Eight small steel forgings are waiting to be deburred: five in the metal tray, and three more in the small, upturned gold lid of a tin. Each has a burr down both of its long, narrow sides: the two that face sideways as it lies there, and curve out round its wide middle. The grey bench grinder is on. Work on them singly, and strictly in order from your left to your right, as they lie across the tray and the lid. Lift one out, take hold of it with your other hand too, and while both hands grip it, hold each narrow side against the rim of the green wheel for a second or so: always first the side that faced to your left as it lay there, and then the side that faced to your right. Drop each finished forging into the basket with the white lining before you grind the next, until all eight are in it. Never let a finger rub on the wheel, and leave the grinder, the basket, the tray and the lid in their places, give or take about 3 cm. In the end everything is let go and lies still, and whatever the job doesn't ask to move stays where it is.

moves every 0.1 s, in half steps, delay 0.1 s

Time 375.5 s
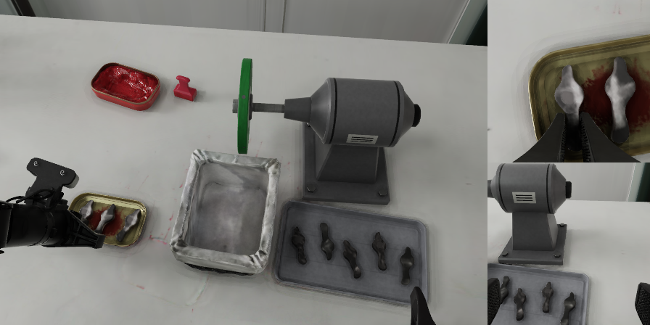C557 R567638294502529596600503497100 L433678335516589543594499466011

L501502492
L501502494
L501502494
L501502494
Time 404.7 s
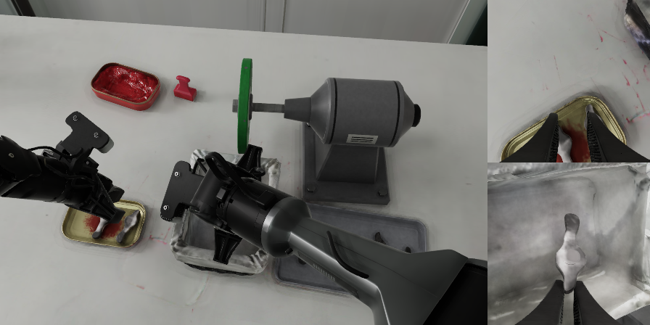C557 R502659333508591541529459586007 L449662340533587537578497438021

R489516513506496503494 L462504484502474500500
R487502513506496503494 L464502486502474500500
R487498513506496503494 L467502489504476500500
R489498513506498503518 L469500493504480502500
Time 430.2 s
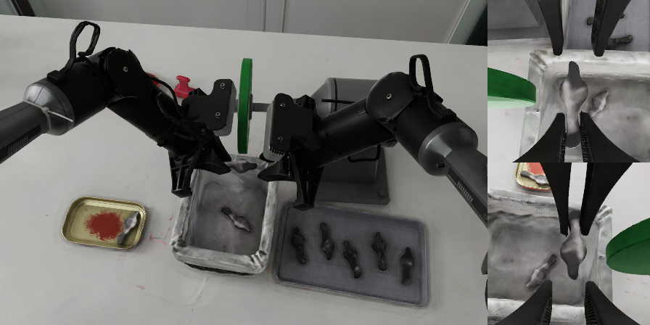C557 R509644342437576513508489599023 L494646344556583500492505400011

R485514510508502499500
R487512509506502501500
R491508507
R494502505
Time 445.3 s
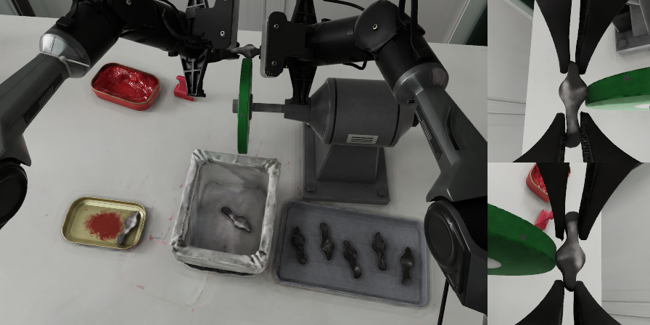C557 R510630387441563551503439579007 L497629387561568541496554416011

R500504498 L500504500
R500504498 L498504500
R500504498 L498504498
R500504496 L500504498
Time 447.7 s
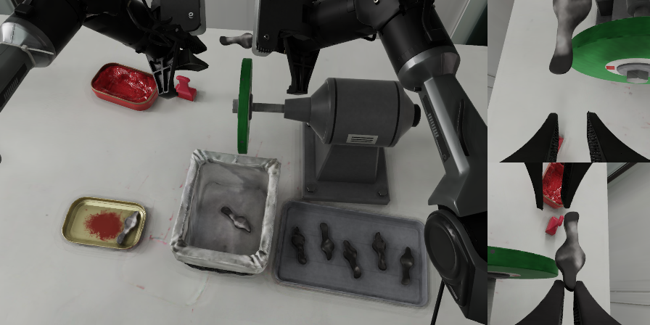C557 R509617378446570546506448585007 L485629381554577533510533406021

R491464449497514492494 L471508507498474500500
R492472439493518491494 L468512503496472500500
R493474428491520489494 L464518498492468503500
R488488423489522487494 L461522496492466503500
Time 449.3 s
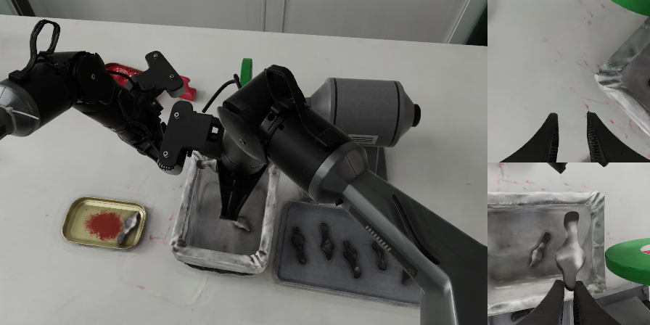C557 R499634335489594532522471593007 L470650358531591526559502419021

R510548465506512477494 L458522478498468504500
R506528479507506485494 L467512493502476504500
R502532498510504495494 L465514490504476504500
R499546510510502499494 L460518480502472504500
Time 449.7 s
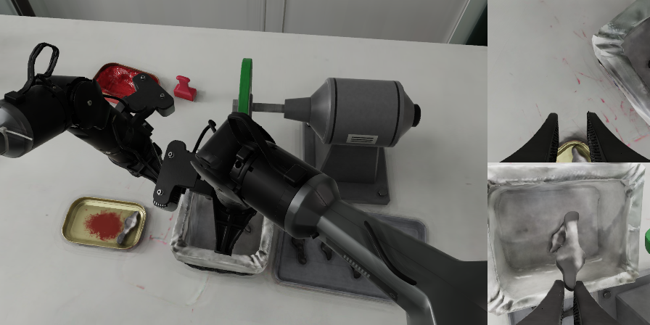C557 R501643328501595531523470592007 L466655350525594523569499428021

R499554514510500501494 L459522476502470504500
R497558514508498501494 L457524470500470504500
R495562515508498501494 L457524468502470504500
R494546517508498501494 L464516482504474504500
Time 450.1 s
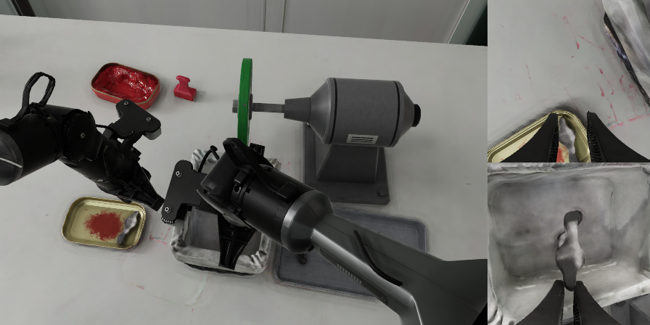C557 R502654328503595532525469592007 L460661341519596521579498439021

R493540515508498501494 L464516484504476504500
R493532515508496501494 L466514485506478503500
R493524513506496501494 L471510491506482501500
R493512515506496501494 L476506496508484501500
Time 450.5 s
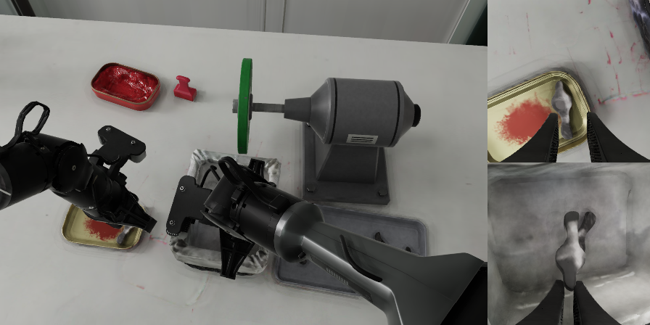C557 R503662327503595532525468591007 L455665332514597519586497450021

R493500515506496501494 L480504500508488501500
R493494515506496501494 L482502504508488501500
R495492515506496501494 L485498510510492501500
R495492515506496501518 L487496513510492501500
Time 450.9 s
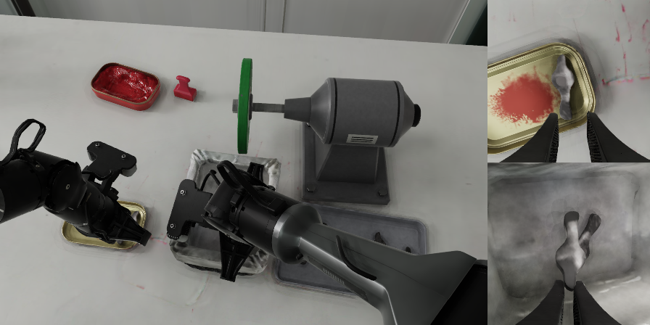C557 R502664327503595532525468592007 L452668328511598517590497456021

R495492513506496501518 L488496515510494501500
R495494511506496501512 L487498513510494501500
R497494508 L489498513510494501500
R498496504 L489498513510494501500
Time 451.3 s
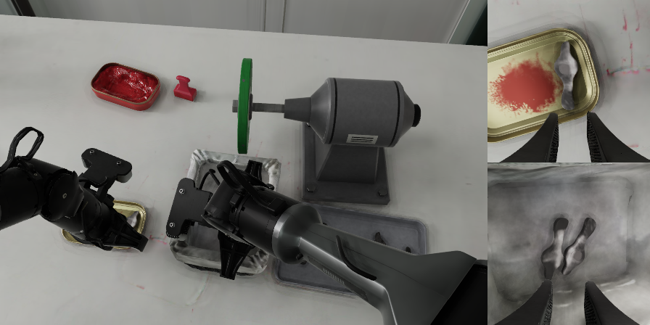C557 R502663329502594534524467591023 L450669325510598517591498459021

L490496517510494499500
L492494521512496499500
L494492525512498499500
L497490526512498499500
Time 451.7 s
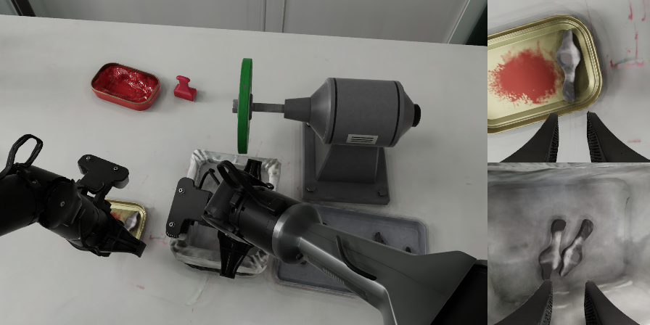C557 R502663329501594535524466591023 L449670323509598517592498461021

L497490526512500499500
L497490526512500499500
L497490526512500499500
L496492522508500499500
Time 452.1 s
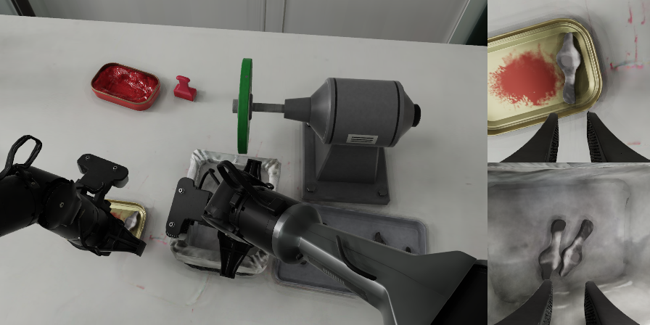C557 R502663329501594535524466591023 L450669324510598519592498461021

L496494517
L497496510
L499496508
L501496506
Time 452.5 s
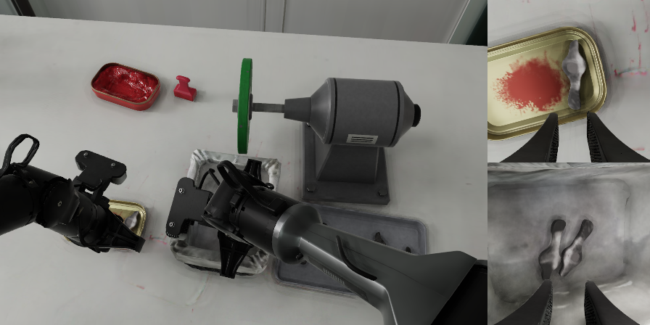C557 R502663329501594535524466591023 L449669326510597521592499461021

L500498504
L502498502
hold
hold
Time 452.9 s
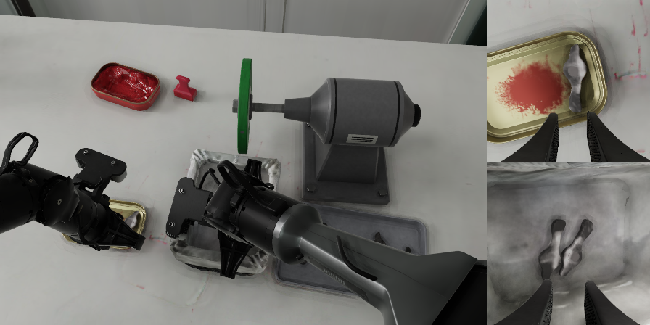C557 R502663329501594535524466591023 L449669327510597521592499461021

hold
hold
hold
hold
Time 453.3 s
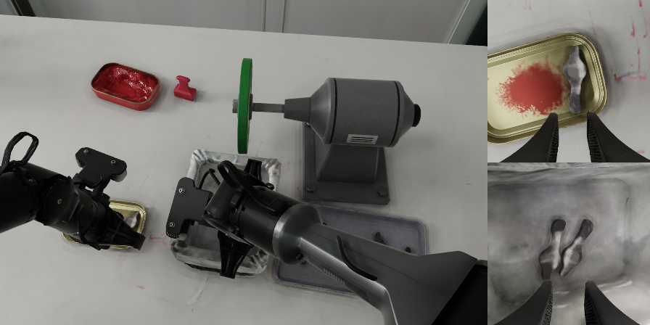C557 R502663329501594535524466591023 L449668327510597521592499461021

hold
hold
hold
hold
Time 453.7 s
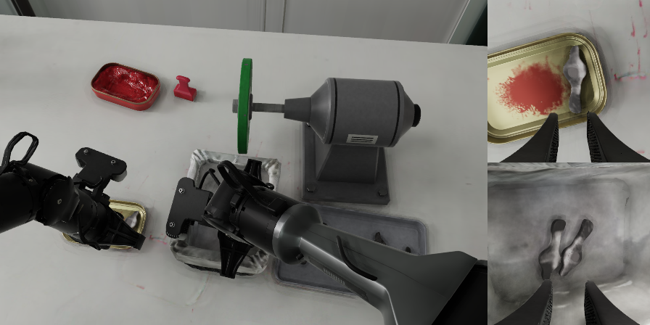C557 R502663329501594535524466591023 L449668327510597521592499461021

hold
hold
hold
hold
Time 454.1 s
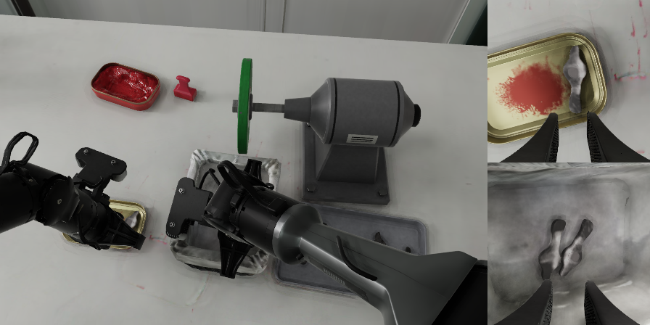C557 R502663329501594535524466591023 L449668327510597521592499461021

hold
hold
hold
hold
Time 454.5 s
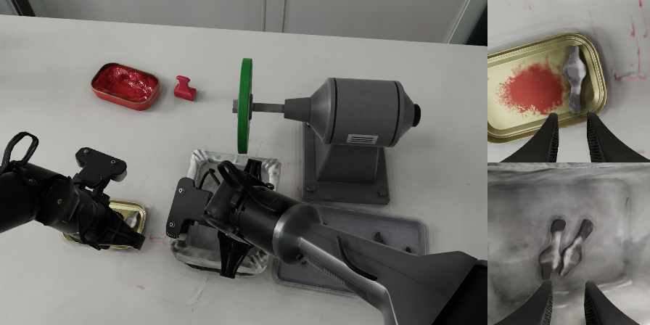C557 R502663329501594535524466591023 L449668327510597521592499461021

hold
hold
hold
hold
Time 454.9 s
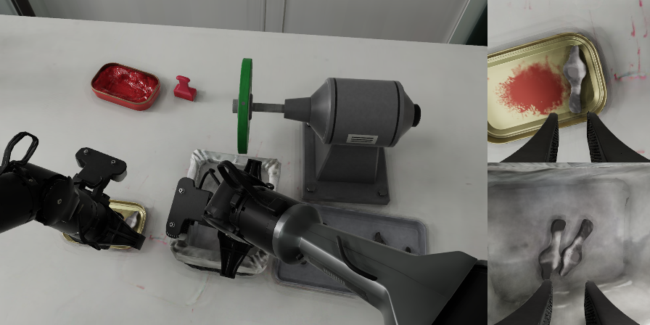C557 R502663329501594535524466591023 L449668327510597521592499461021

hold
hold
hold
hold
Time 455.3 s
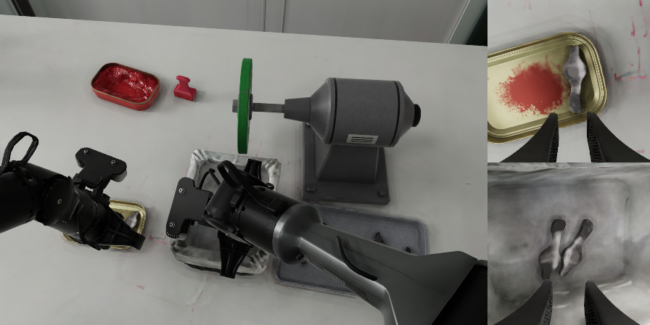C557 R502663329501594535524466591023 L449668327510597521592499461021

L502512504500498500500
L505522508500494500500
L507528509500494500500
L509528509502494498500
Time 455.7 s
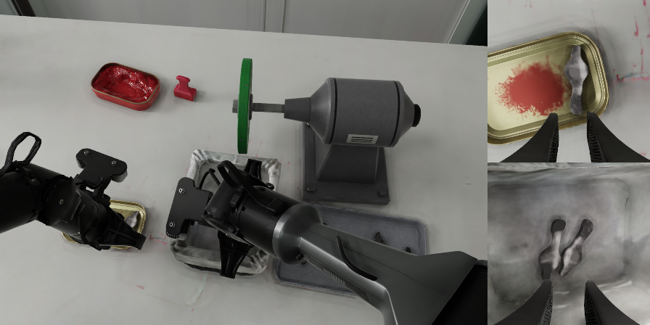C557 R502663329501594535524466591023 L449670327509597521593499462021

L509522507
L507520505
L504524502
L504526500
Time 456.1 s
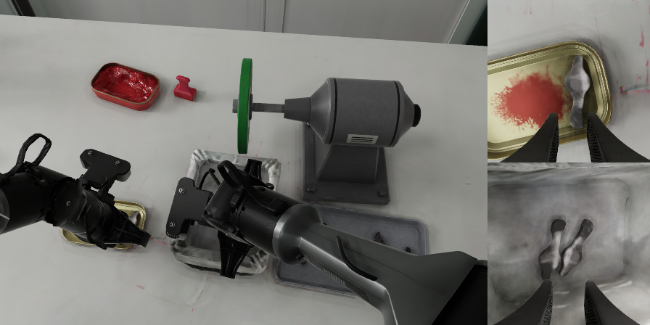C557 R502663329501594535524466591023 L450672329509597522593499464021

L504526498
L504520496
L503516494
L501512494
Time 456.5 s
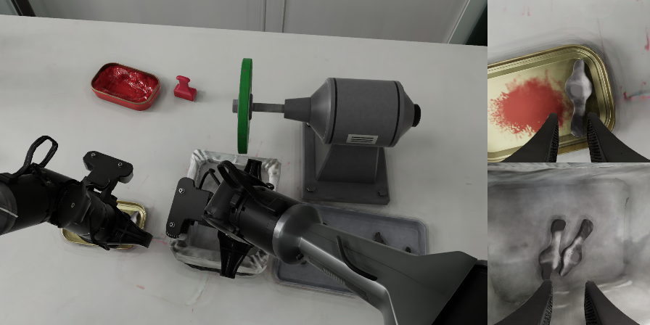C557 R502663329501594535524466591023 L450675330509597523593500464021

L501512494
L501510494
L501510494
L501508494
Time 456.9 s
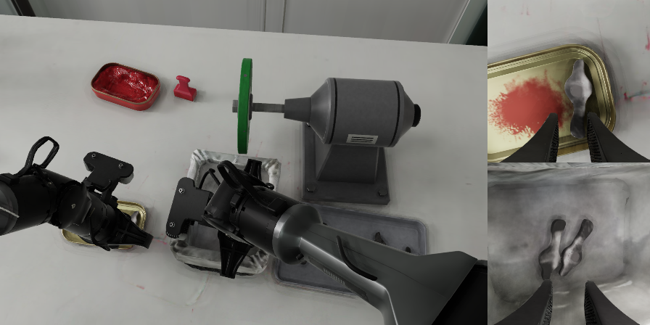C557 R502663329501594535524466591023 L450675329509597523593500463021

L502506496
hold
hold
hold
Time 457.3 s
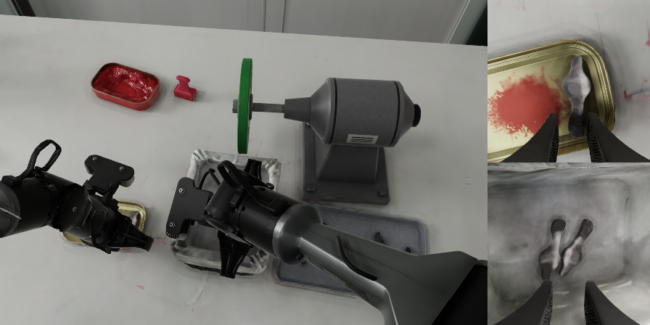C557 R502663329501594535524466591023 L450676329509597522593499463021

hold
hold
hold
hold
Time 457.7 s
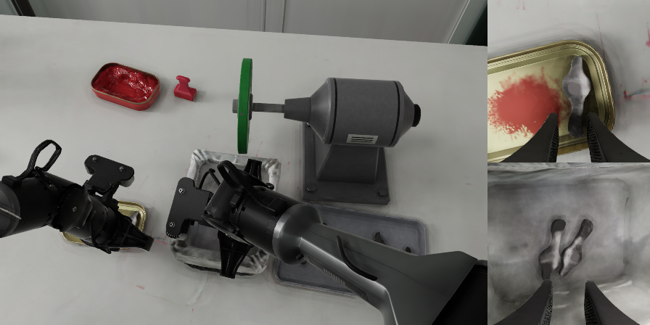C557 R502663329501594535524466591023 L451676329509597522593499464021

hold
hold
hold
L502504498
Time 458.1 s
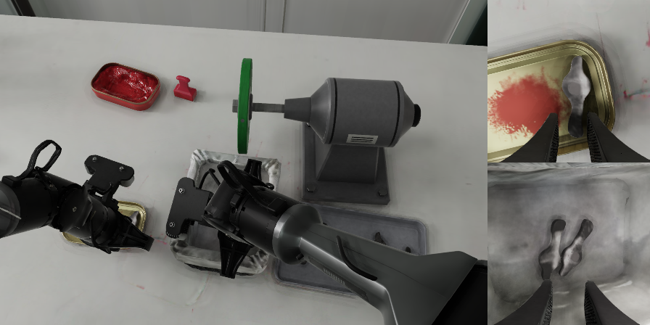C557 R502663329501594535524466591023 L451676329509597522593499464021

L502510496
L502512498
L502510502
L500508504
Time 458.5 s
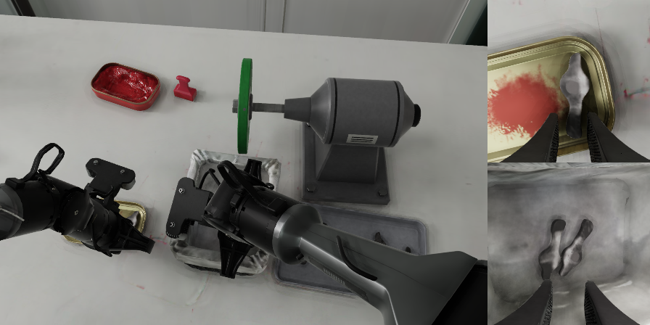C557 R502663329501594535524466591023 L451678328509597522593499464021

L500506504
L500506502
L500506502
L500506502
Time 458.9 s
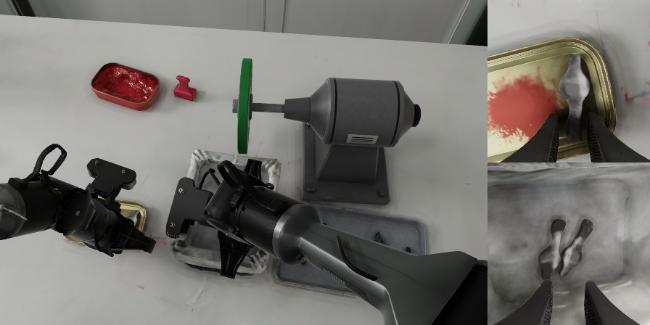C557 R502663329501594535524466591023 L451678329510597523593499464021

L500506500
L496506500498500502495
L494506501498500502495
L492506501498500502492
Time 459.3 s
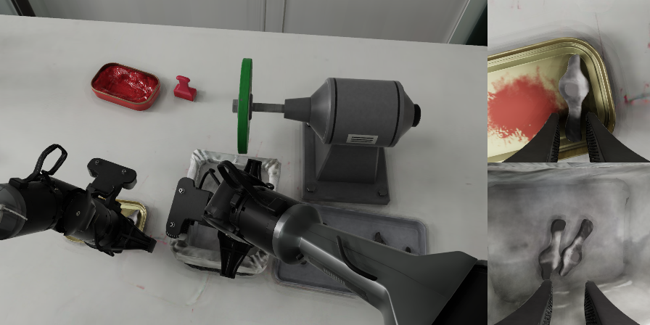C557 R502663329501594535524466591023 L451678329510597523593499464019

L488506501498500502494
L490506501498500502486
L492506501498502502488
L494506499498502502490
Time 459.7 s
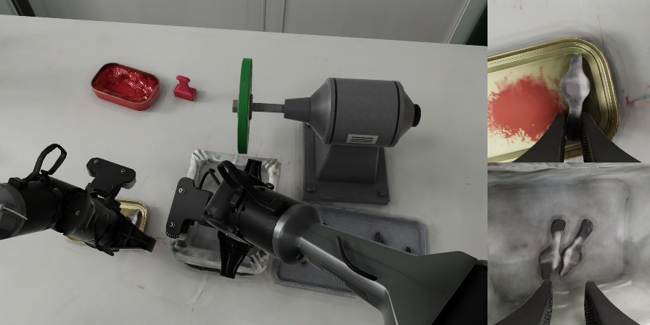C557 R502663329501594535524466591023 L451678329510597523594499465011

L494506499498502502490
L494506499498500500490
L494506499
L494506499
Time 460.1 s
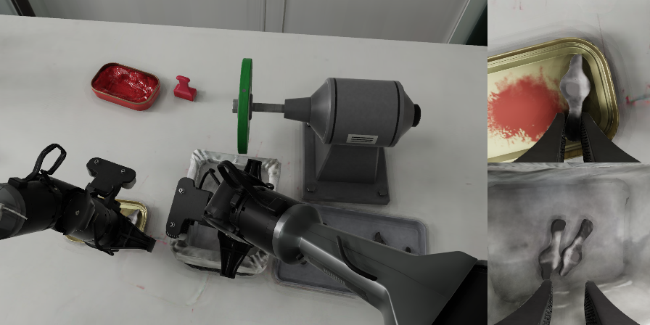C557 R502663329501594535524466591023 L451678329510597523593499464011

L494504499
L494504499
L496504498
L496504496
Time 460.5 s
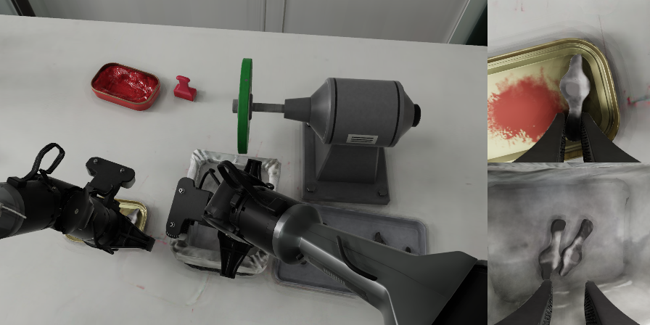C557 R502663329501594535524466591023 L451678330510597523593499464011

L498504496
L498504496
L498504496
L498504496
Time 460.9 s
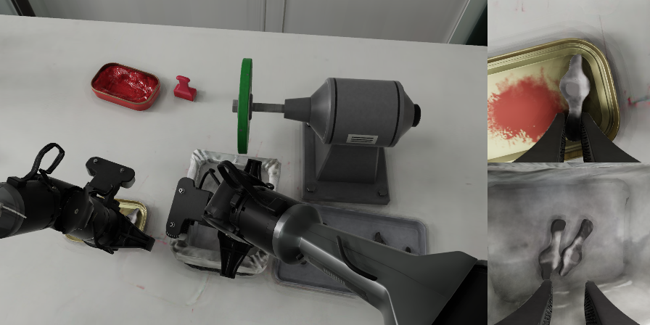C557 R502663329501594535524466591023 L451678330510597523593499464011

L498504496
L498504496
L498504496
L498504496
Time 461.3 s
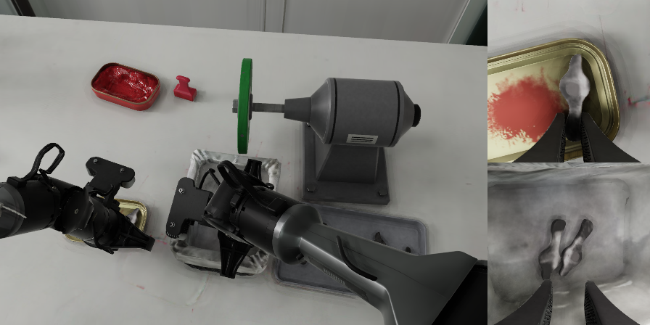C557 R502663329501594535524466591023 L451678330510597523593499464011

L498504496
L498504496
L498504496
L498504496
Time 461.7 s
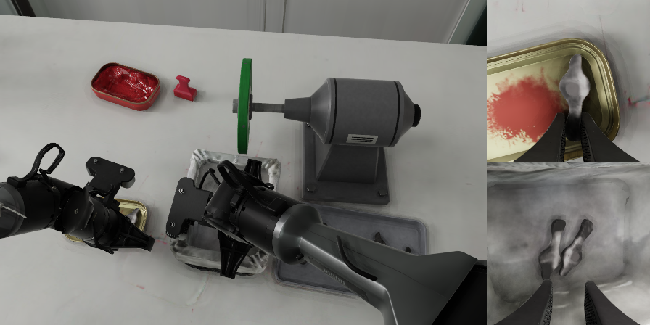C557 R502663329501594535524466591023 L451678330510597523593499464011

R498488502 L500492500502500500490
R494474505 L501480506506500497490
R497458506496500500500 L503478506506500497490
R497446506492498501500 L503474508508500497490
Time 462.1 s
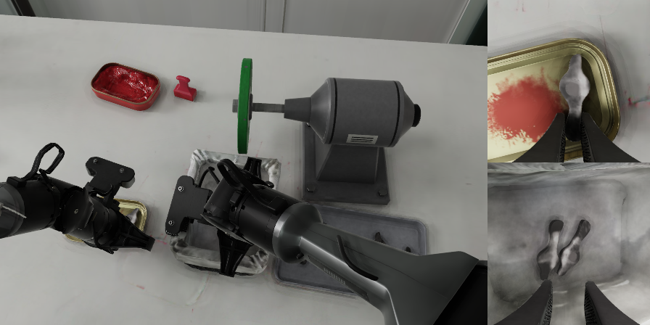C557 R501661330501594535524465591023 L451678330510597523593499464011

R506456499484494506500 L505454508508504497490
R516470496477492508500 L509432509508506497490
R520486496473490513500 L519416512508520497490
R518492496473488515500 L532408519510536497490
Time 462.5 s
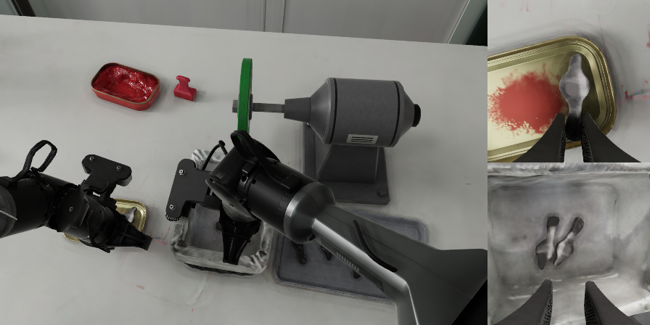C557 R502655330498596527521474594023 L450674329511597523593499463011

R514496497476488519500 L540412520512546495490
R512496497480488522500 L544418518513548493490
R508492501483488526500 L548424515513550493490
R508492501485488526500 L552426517513550493490
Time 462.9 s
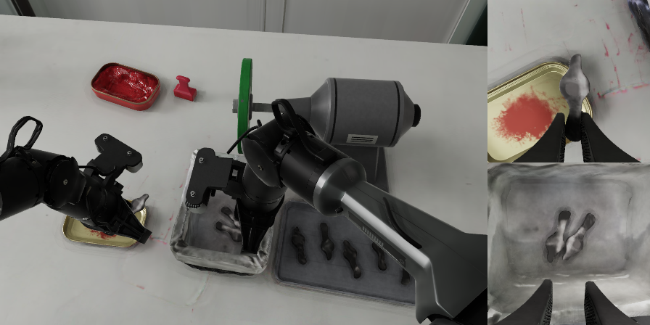C557 R505655330487598515518488598023 L455665331518596522581498442011

R506490503487488527500 L556430518513550491490
R506490503489488529500 L562432520513550489490
R507484507493488531500 L566438519513550489490
R505482510495488533500 L568446519513550491490
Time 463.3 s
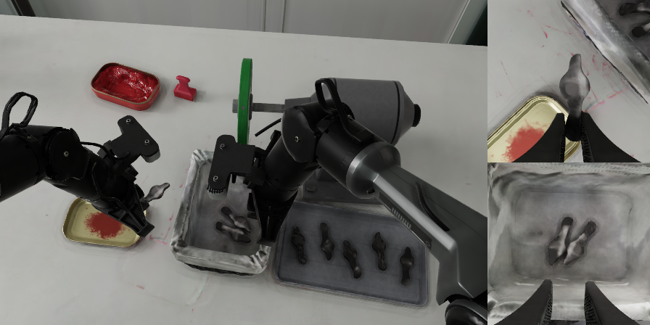C557 R507653331471595507513496599023 L463657335527594520563499422011

R504478516499490532500 L570452519513550491490
R504474520501492532500 L576452518511552489490
R506470521505492532500 L580454518511552489490
R506468523507494531500 L582456516513552487490
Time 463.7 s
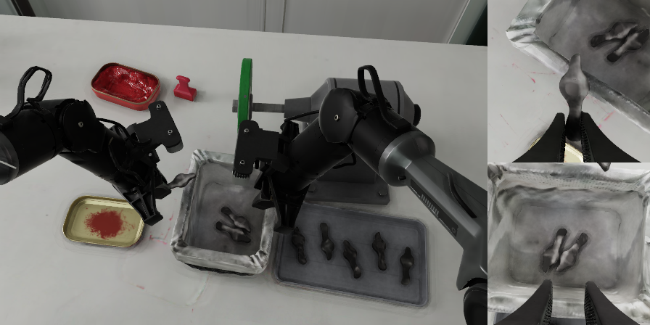C557 R508650334455589506509498600023 L472654339536592516540500408011

R506470523509496529500 L582458512513550487490
R506474519509496525500 L575462508513546487490
R503480514506498517500 L561464504511536489490
R503482512505498514500 L552466501509532489490
